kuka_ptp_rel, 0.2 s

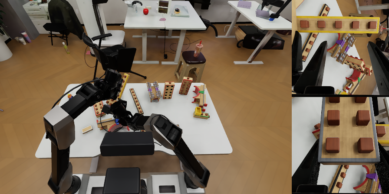R joints 55 131 -89 -14 -30 -41, 398 97 136, 85 37 -38, 52 -41 75, 64. L joints -37 119 -121 43 22 -90, 428 68 267, 80 -10 -59, 52 -39 76, 56. Camera -86 -54 804, 62 -4 -78, -4 -100 1

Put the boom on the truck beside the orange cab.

R: GRIP(22.1)
L: PTP_REL {A1 0.43, A2 0.71, A3 -0.17, A4 -0.72, A5 -0.34, A6 0.30}
L: GRIP(56.8)
